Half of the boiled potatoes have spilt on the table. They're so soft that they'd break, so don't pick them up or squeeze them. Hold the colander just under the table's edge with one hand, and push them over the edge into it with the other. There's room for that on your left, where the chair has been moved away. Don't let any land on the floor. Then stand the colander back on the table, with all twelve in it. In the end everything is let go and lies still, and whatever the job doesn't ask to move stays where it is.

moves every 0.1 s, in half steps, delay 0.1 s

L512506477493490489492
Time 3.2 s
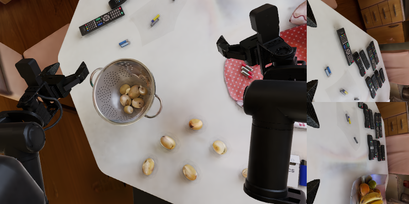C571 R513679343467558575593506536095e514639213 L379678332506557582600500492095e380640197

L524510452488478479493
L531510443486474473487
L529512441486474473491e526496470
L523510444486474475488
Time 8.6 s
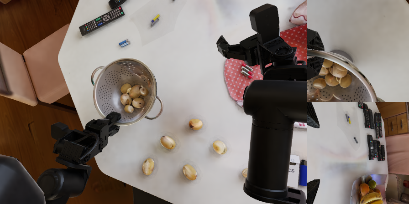C571 R513679343467558575593506536095e514639213 L411708282515587547527450582012e369631174

hold
hold
hold
hold
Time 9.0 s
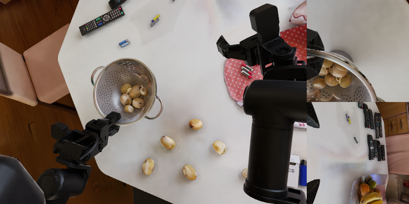C571 R513679343467558575593506536095e514639213 L411708282516587547526450583012e368631174

L494480497
L490458495
L484460499
L482472503
L480484500
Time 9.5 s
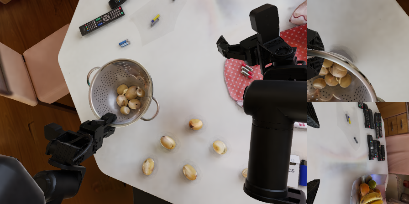C571 R513679343467558575593506536095e514639213 L407704280515588546527452583012e366629173

L488484501
L490484503
L490484503
L490484503
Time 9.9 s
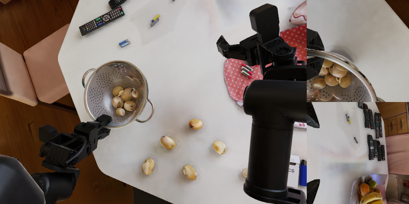C571 R513679343467558575593506536095e514639213 L403703278515588546527452583012e363627171

L492484505
L496486504
L500488506
L505490508
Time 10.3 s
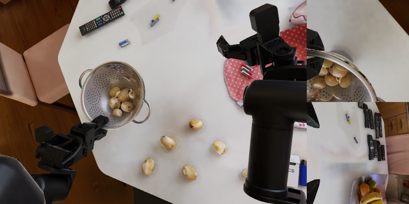C571 R513679343467558575593506536095e514639213 L402702278515588546527452583012e362626170

L505490508
L505490508
L502492506
L502496504
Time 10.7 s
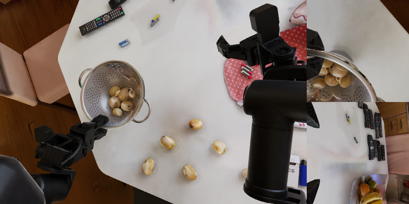C571 R513679343467558575593506536095e514639213 L402701278515587547527451583012e362626170

L502498502
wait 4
L473498490
L446496478
Re530494494 L425500470496498502490
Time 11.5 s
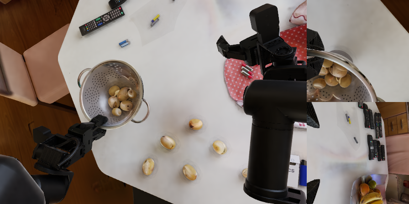C571 R513679343467558575593506536095e515639213 L398700277517586547526450582012e358623169

Re538492493 L427502468
R504504496 L427500468
L425500468496500500490
Re534490495 L427500468
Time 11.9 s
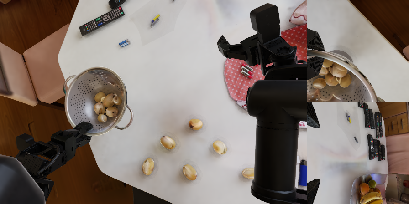C571 R513679343468558575593505536095e519638212 L385700271517587546525451584012e350615164

Re542488493 L423500470e474456478
R506502496 L425502466496498500490e480456478
L423504464
L421502466
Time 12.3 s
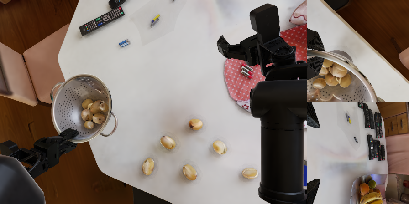C571 R513679343467558575593505536095e523637211 L371699266518587545524451584012e344606161

Re534488497 L423502466496498502490
Re536488497 L425504466
R504502500 L423502466496498500490
L423502466
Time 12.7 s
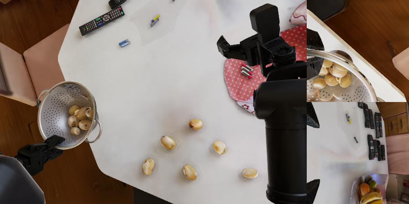C571 R513679342468558575593505536095e526636211 L356698259519588544523452585012e340597159

L423506464494498500490
L425510462
Re526490498 L427510462e494482497
Re528490498 L434520457e498490496
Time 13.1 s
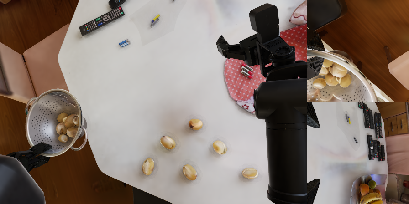C571 R512679343467557575593506536095e527635211 L344699254519588543523454585012e337592158

R504504496 L442532453496498500490
L448538448
R482508475500492500490 L460544449
R468512452498486498490 L470552448496498498490
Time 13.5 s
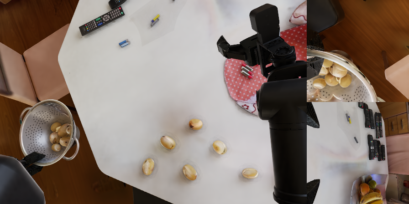C571 R512679341466557574592505538094e530634209 L335706245519589542523454586012e336591159

R465520441496484496491 L477556446
R463518441498482496486 L476554452e504518504
R463520439498482496490 L480554450e508522503
R465520441498484494493 L482554451
